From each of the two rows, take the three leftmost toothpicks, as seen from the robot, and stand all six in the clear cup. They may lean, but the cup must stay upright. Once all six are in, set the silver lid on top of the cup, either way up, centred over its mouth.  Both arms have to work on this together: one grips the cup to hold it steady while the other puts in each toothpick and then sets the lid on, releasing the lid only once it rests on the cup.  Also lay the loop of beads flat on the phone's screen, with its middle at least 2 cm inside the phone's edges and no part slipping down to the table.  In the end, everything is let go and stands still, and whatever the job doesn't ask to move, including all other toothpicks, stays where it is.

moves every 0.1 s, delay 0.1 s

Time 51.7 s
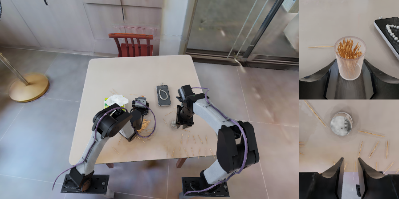C556 R540705342494599515599508486025 L489713393516499599599502484041

R514520487495506492500
R510508495499504494500
R509502496499503495500
R510501494498503495500
R510500492497503494500
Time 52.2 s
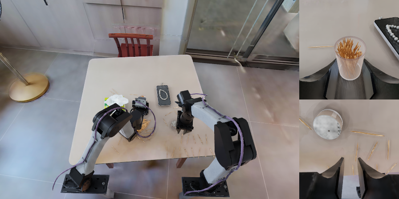C556 R542712339497599511598505482025 L489713393516499599599502484041

R510500491497502494500
R510500490497502494500
R509500491497502495500
R507500492497501496500
R505499493497501498500
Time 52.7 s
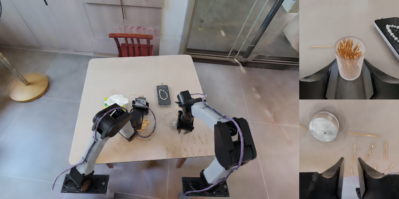C556 R543712339500599511598502480025 L489713393516499599599502484041

R503498494
R501498495
R501499497
R500499499
hold
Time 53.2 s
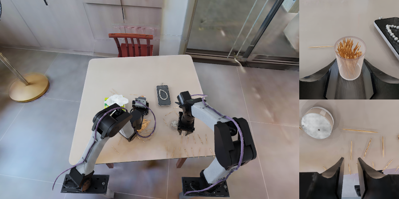C556 R544712337502600508598499479025 L489713393516499599599502484041

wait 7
R499499501
R500506502
R500513503
R500517504501501500500
R498518508
R498516509
R498516508
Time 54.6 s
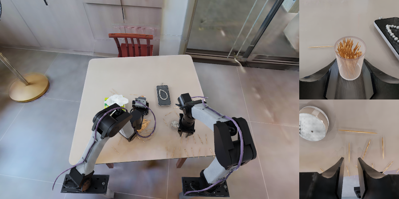C556 R545715336503600507598499479025 L489713393516499599599502484041

R498514507
R498514507
R498514507
R498514506
R499513505
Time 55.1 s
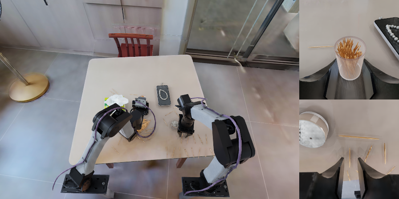C556 R545718337502600508598499479025 L489713393516499599599502484041

R499513505
R499511506
R498510506
R498509505
R498508505
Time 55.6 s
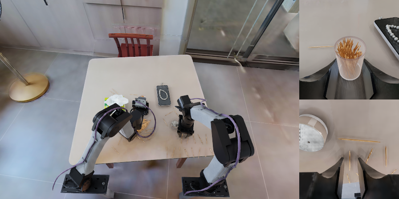C556 R545719337502600508598499479025 L489713393516499599599502484041

R499508505500500500475
R499508504500500500475
R498506504500500500489
R496506503
R497506503
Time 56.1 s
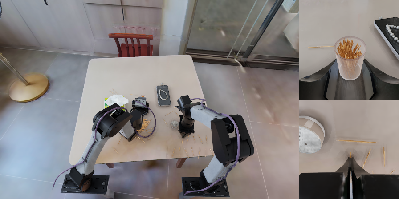C556 R546720337504600508598498478001 L489713393516499599599502484041

R497506503
R497506503
R497506503
R497499504
R497491503
R494470506502498502500
R491448511505496504500
R480434521512487508500
R471427525519479513500
R463439526523472515500
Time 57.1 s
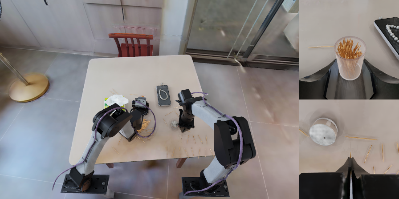C556 R543709343500599515598503482001 L489713393516499599599502484041

R459453527525468516500
R457464532527466517500
R453467540531465519500
R451466543533464520500
R450465543535464521500
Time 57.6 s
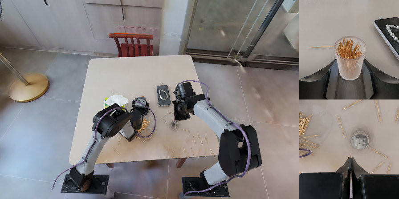C556 R531699353474590535596521517001 L489713393516499599599502484041

R448463544536463521500
R448464544537463521500
R448467545537464521500
R448470544536464521500
R446469544536464521500
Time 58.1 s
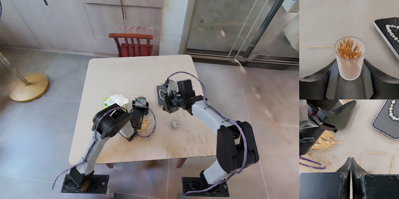C556 R515693367440566546576527559001 L489713393516499599599502484041

R445464546538464522500
R440458549538467522500
R437453550539469521500
R441456542533475517500
R445462531528480514500
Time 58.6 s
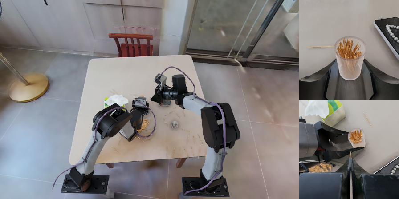C556 R499693384415539536546519587001 L489713393516499599599502484041

R457467518521485510500
R467471513517489508500
R479473509514492506500
R486475508513494505500
R488477505511495504500
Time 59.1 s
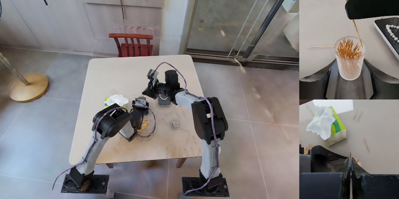C556 R488690391409528531535511593001 L489713393516499599599502484041

R489478504511495504500
R489478504510495504500
R489479504510495504500
R490481503509496503500
R493488502506497502500
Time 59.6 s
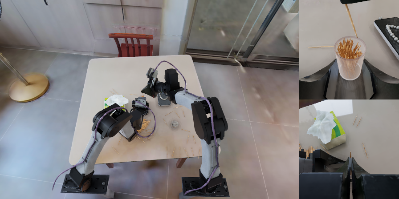C556 R486686392407524530532505595001 L489713393516499599599502484041

R497495500503498501500
hold
hold
R501502501
R501502501
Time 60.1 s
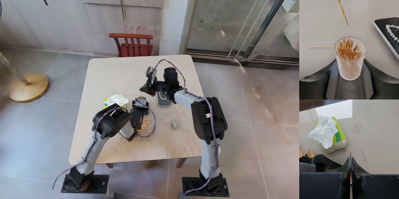C556 R485684392407522528529502596001 L489713393516499599599502484041

R501502501
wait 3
R502507500
R503513500
R506524499
R508534497
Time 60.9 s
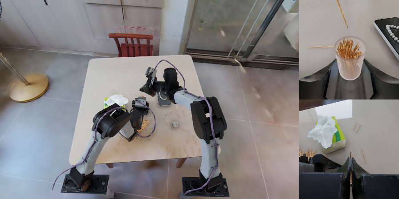C556 R485686393406521528529501596001 L489713393516499599599502484041

R510541494
R512542494
R511532496
R510523497
R507513497
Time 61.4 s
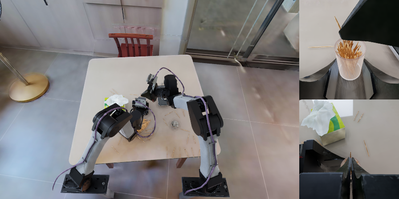C556 R487697392407522528529503596001 L489713393516499599599502484041

R506509496
R506509495
R506510495
R507511494497501499514
R507512494497501499511
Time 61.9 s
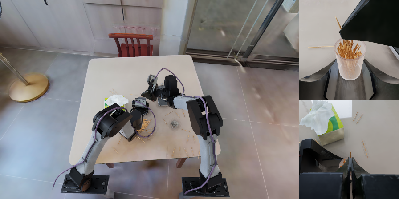C556 R487698392406521528529501596002 L489713393516499599599502484041

R505509495498501499508
R503503499
hold
hold
R508495498
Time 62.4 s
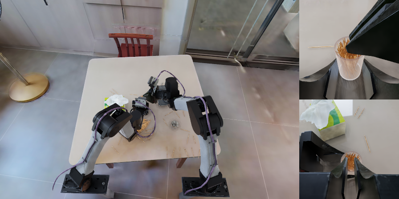C556 R488700391407522528530503595011 L489713393516499599599502484041

R515492496
R533483485497503498513
R547472474494507495513
R549474458485515489509
R540475449480521484500
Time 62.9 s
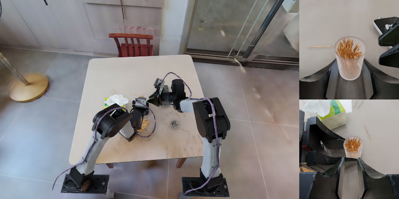C556 R499699385409526532535506594024 L489713392517499599599502483041

R528486444475525480500
R523500441471529478500
R523513439466532476500
R527519437464534475500
R531517437464536474500
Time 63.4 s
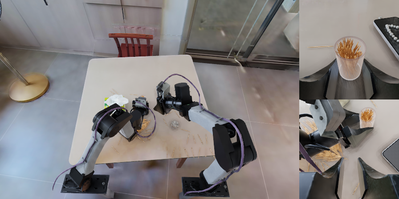C556 R507692365428553544561518577025 L489713392517499599599502483041

R534514436465537474500
R536511434466538474500
R536504436468538474500
R535499438471538474500
R535497437472537473500
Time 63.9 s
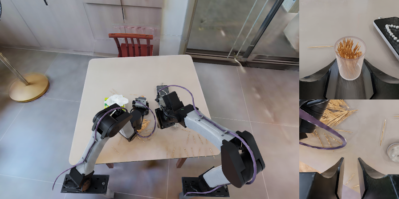C556 R513699342463586534589522541025 L489713392517499599599502483041

R535505438473536474500
R534512439474534474500
R529525455481526479500
R523534469487518484500
R520531481493511488500
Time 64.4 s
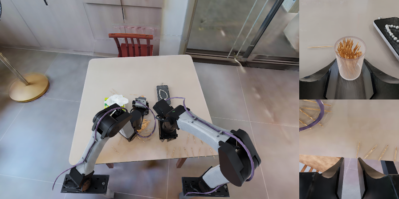C556 R518704324491599514600508504025 L489713392517499599599502483041

R514523489497507491500
R507510497500504494500
R506503498501503495500
R507501496500502495500
R509501495500502494500
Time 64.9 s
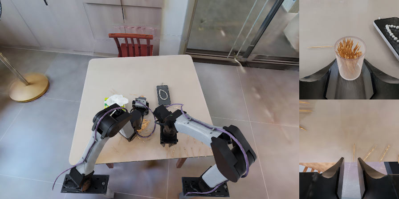C556 R520712321496599510600505497025 L489713392517499599599502483041

R509501494499502494500
R510501493499502494500
R508500494499501494500
R508500493498501495500
R507499494498500496500
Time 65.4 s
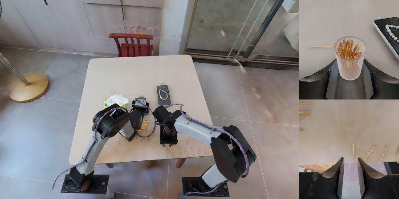C556 R521712321498599511600502496025 L489713392517499599599502483041

R505499495498500498500
R503499497
hold
hold
hold
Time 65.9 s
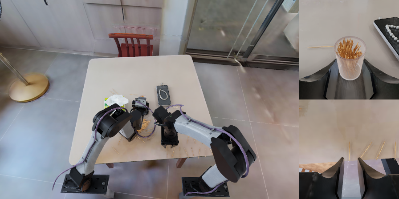C556 R523712320501600509600499496025 L489713392517499599599502483041

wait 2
R498507501
R497514501
R497518501
R494519503
R492515505502499502500
R492512507503499503500
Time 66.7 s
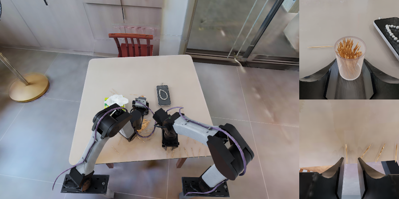C556 R524716318503600507600497496025 L489713392517499599599502483041

R492510506503499503500
R493510505502499502500
R494510505
R494510504
R495509504
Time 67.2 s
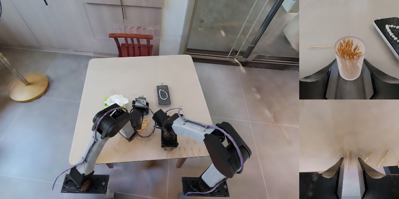C556 R523719319503600507600497496025 L489713392517499599599502483041

R494509504502499502500
R494508504502499502500
R495507504
R495506503
R496506503
R496506503501499502475
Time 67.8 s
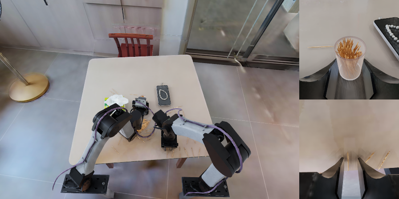C556 R523720319503600507600497496025 L489713392517499599599502483041

R495507503502499502475
R497506503502499501489
R496507502
R496507502
R496507502
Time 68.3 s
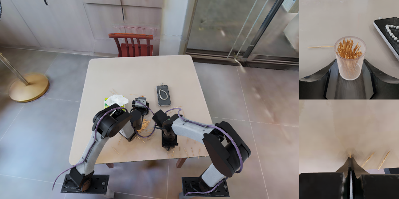C556 R523720319503600508600498497001 L489713392517499599599502483041

R496507502
R496507502
R496498502
R496490502
R494467507503497503500
R491444513506495505500
R484429531514487512500
R481424544521480517500
R482441550524474519500
R482456555525470520500
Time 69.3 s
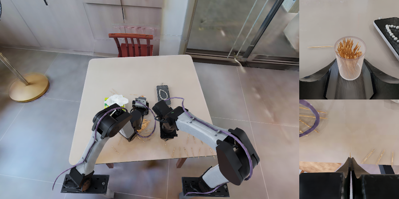C556 R519703328492597521599507508001 L489713392517499599599502483041

R475465560528467522500
R468464566532465525500
R464462569535464527500
R463463569536464528500
R463465568536464528500
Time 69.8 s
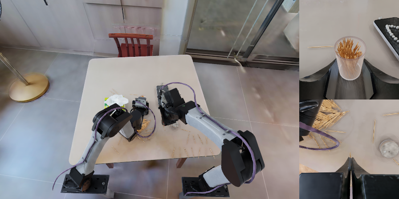C556 R515696349461583539588521544001 L489713392517499599599502483041

R462467567536463527500
R459465566537463527500
R455458568540463529500
R447450570541465529500
R442446569541467528500
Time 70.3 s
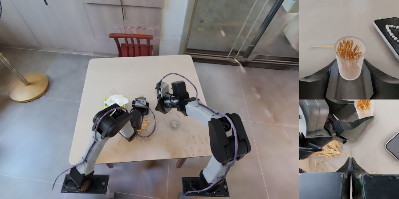C556 R504696374424552538556523580000 L489713392517499599599502483041

R443450555535473523500
R448456542529479518500
R460462527522485513500
R467465517518488510500
R478469510515491508500
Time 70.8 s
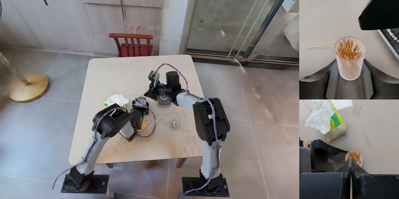C556 R490692389411532532537512592000 L489713392517499599599502483041

R486472509513494507500
R491474508511495506500
R492476507510495505500
R492478506509495505500
R492478507509496505500
